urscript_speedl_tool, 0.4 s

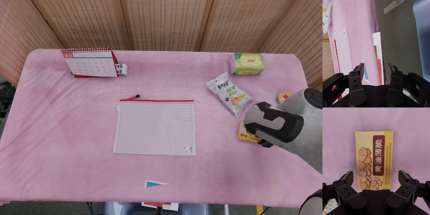R 413 803 212, 1 100 -1, -17 -1 -98, 85. L -8 816 -94, 22 60 77, -16 80 -58, 44. Camera 850, 0 93 37, 100 0 0

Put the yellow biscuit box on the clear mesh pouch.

speedl(in_tool([0.000, -0.001, 0.031, 0.00, 0.00, 0.00]), a=5) # right
rq_move(1) # right
speedl(in_tool([0.000, 0.002, 0.025, 0.19, 0.00, -0.01]), a=5) # left
rq_move(123) # left
